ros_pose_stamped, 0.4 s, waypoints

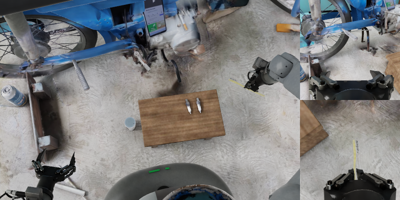R 493 -422 159, 11 15 -98, 81 -59 0, 6. L 294 340 381, 79 -20 -59, -26 -96 -3, 97. Camera 116 55 1483, 27 -4 -96, -14 -99 0
right_pose: {position: {x: 0.4926, y: -0.4215, z: 0.1589}, orientation: {x: -0.888, y: -0.450, z: -0.085, w: 0.041}}
right_gripper: {position: 0.0064}
left_pose: {position: {x: 0.2943, y: 0.3401, z: 0.3813}, orientation: {x: 0.882, y: -0.125, z: 0.452, w: 0.048}}
left_gripper: {position: 0.0966}

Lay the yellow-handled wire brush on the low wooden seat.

right_pose: {position: {x: 0.4543, y: -0.3473, z: 0.2478}, orientation: {x: -0.961, y: -0.253, z: -0.104, w: 0.027}}
right_gripper: {position: 0.0000}
